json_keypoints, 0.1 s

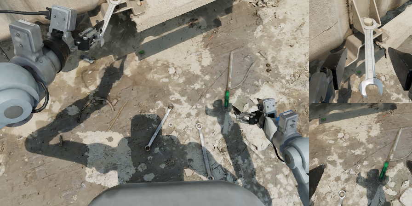R 412 -336 351, 77 21 -61, 25 -97 -2, 101. L 516 154 702, 85 -33 -42, -36 -93 0, 53. Camera 101 13 1185, 36 -1 -93, -4 -100 0
{"right": {"points": [320.4, -361.4, 424.4, 397.3, -277.6, 352.6, 427.4, -395.2, 350.4]}, "left": {"points": [414.2, 193.4, 751.9, 502.8, 120.2, 701.8, 529.1, 188.0, 701.9]}}

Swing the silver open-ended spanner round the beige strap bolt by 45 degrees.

{"left": {"points": [417.5, 190.0, 753.7, 506.3, 118.0, 702.8, 531.7, 184.8, 702.9]}}
